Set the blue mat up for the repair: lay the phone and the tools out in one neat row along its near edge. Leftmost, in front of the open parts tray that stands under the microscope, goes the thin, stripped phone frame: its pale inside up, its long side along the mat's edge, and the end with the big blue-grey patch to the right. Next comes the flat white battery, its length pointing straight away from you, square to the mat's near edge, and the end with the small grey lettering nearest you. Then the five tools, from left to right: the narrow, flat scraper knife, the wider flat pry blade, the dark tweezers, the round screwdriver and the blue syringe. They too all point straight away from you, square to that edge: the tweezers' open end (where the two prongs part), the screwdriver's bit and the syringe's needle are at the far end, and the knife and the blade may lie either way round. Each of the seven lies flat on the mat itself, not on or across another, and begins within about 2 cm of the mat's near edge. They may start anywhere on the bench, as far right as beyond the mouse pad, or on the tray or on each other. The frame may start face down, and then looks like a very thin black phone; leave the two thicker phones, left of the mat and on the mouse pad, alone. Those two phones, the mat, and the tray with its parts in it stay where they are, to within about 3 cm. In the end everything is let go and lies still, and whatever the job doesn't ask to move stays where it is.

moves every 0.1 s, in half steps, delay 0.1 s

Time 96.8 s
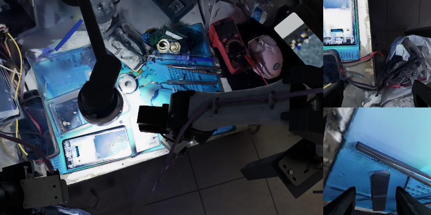C576 R527718296522594525425500566042 L441689250522597508523503403071

R498512506
R498508506
R498508506
R498508506
R500508506
R498508506
R498508506
R498508506
R498508506
R498508506
R498508506
R498508506
R498508506
R498508506
R498508506502500501495
R498508506502500501495
R500508506500500500490
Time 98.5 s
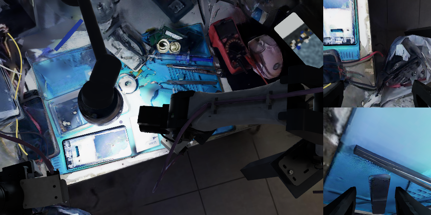C576 R527719297521594526425499566039 L441689250522597508523503403071

R500508504500500500490
R501508503500502500490
R501508503500502500490
R501508503500502500490
R503508503500502500490
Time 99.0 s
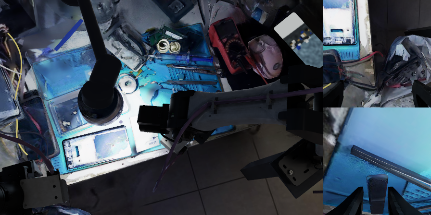C576 R526719297521594526424499565022 L441689250522597508523503403071

R502504501500502500490
R502504501500502500491
R504504501500502500491
R502504501500502500495
R504504501500502500495
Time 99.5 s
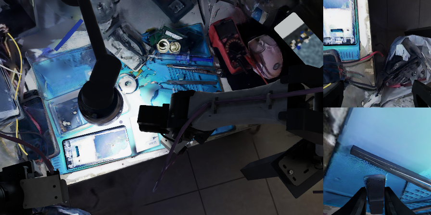C576 R526719297521594526424499565018 L441689250522597508523503403071

R504488501500502500495
R504472501500502500505
R504454501
R504438501
R502438501
R496442500
